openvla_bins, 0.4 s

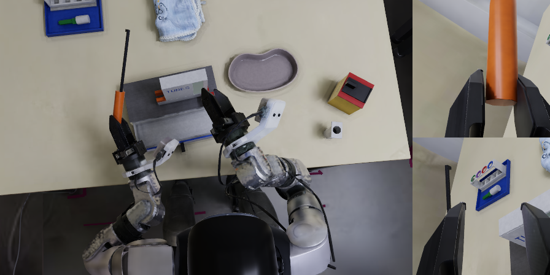R 7 -80 688, -45 -85 27, 58 -4 81, 34. L -192 -39 776, -40 -91 -11, 23 -22 95, 18. Camera 921, 0 -15 -99

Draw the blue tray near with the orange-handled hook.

127 127 128 129 127 128 107 91 133 142 106 152 108 15
